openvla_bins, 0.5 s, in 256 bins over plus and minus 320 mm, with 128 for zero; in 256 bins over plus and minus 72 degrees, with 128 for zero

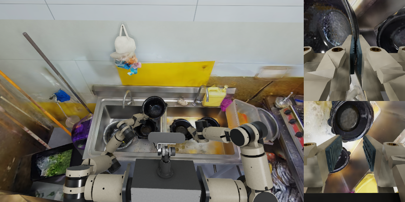R 286 229 1252, 0 4 100, -53 -85 3, 29. L -39 127 1322, 48 -6 87, -40 88 28, 2. Camera 1269, -1 -56 -83

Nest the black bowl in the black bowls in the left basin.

128 128 128 128 128 128 99 119 127 128 128 125 124 0
